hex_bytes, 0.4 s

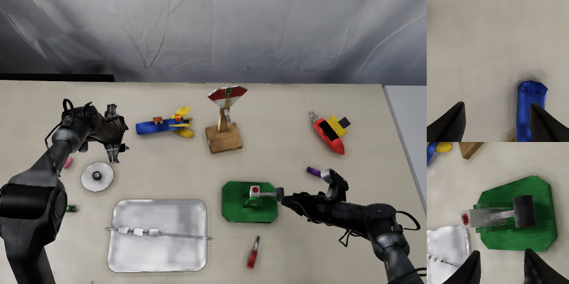R 233 788 262, -59 70 40, 73 67 -10, 35. L -226 849 473, 22 92 31, -11 -29 95, 51. Camera 926, 4 88 48, 100 -4 0

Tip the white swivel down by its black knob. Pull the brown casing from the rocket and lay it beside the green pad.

87890089D90A7F9819A267328D78867917787E9798
